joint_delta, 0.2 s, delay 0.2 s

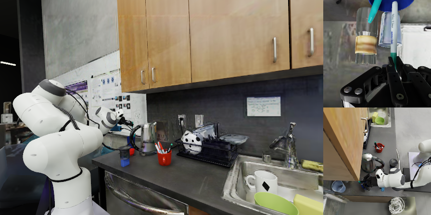R joints -70 -53 102 -125 16 184 42, 612 380 207, 90 -1 -45, 0 100 -3, 11. Camera -184 -547 377, 81 59 -2, 59 -81 -4

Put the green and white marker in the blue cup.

R483441546482532560546489
